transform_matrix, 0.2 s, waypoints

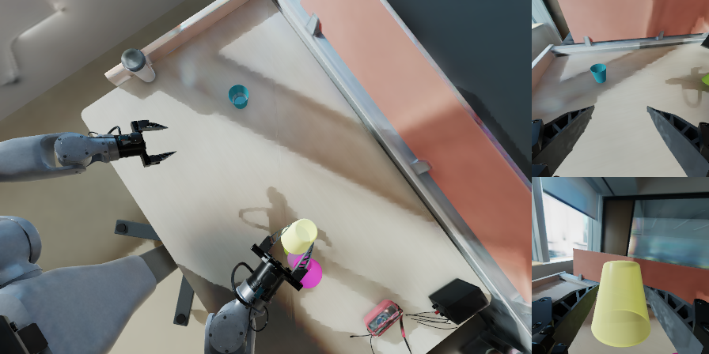R 517 -150 399, 97 25 -4, 26 -96 12, 63. L 352 302 184, 78 -20 -60, -26 -97 0, 83. Camera 506 -28 997, 5 6 -100, 82 -57 0
right matrix: 0.011 0.257 0.966 0.517 0.122 -0.960 0.253 -0.150 0.992 0.115 -0.042 0.399; gripper: 0.063
left matrix: 0.575 -0.256 0.777 0.352 -0.156 -0.967 -0.203 0.302 0.803 -0.004 -0.596 0.184; gripper: 0.083

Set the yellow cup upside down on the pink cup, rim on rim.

right matrix: -0.060 0.267 0.962 0.506 0.085 -0.959 0.271 -0.177 0.995 0.098 0.035 0.404; gripper: 0.056
